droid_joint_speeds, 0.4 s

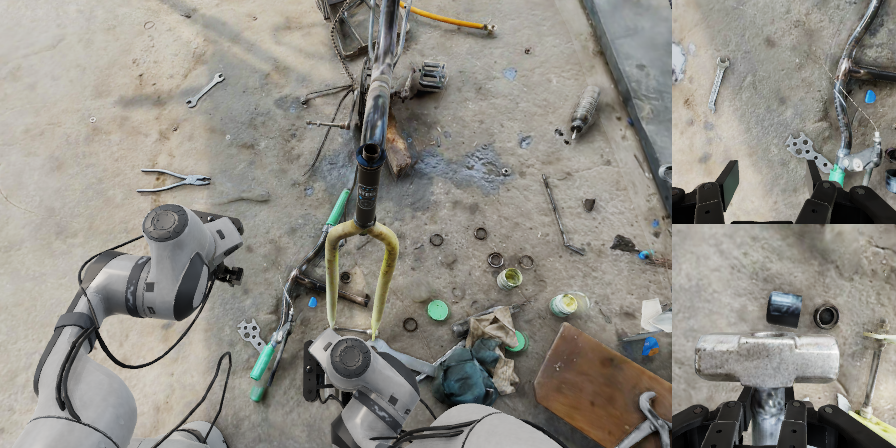R joints 86 -14 -40 -162 -15 148 -40, 226 -26 114, -3 -1 -100, 98 17 -3, 28. L joints 8 -28 -10 -152 -5 124 3, 379 291 262, 1 0 -100, -4 -100 0, 61. Camera 163 -11 1253, 37 6 -93, 16 -99 0

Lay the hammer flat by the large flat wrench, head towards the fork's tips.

[-0.22, 0.00, 0.06, -0.08, -0.01, 0.08, 0.58, 1.00, 0.00, 0.00, 0.00, 0.00, 0.00, 0.00, 0.00, 0.31]
